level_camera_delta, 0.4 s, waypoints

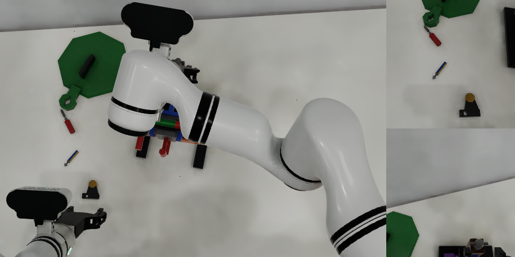R -29 799 357, 11 87 49, 98 -1 -20, 33. L -219 977 120, 5 93 36, 100 -3 -7, 54. Camera 1038, 0 96 29, 100 0 0

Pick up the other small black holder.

R500500500500500500501 L497502501496496503501
